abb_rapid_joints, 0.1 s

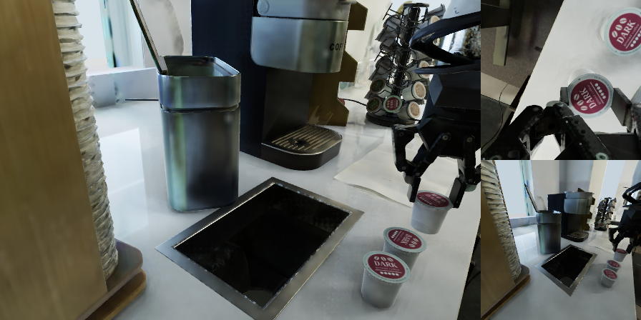R joints -2 -25 1 -159 -1 134 77, 360 -6 82, -2 -1 -100, 98 21 -2, 49. Camera 427 454 297, 41 -81 -42, -89 -46 4
MoveAbsJ [-2.1,-25.2,1.4,-158.7,-0.8,133.7,77.1], vmax, fine, tool0;
g_MoveTo 49.1;

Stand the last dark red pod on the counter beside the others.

MoveAbsJ [-2.4,-20.4,1.9,-158.9,-0.6,139.7,79.3], vmax, fine, tool0;
g_MoveTo 38.8;
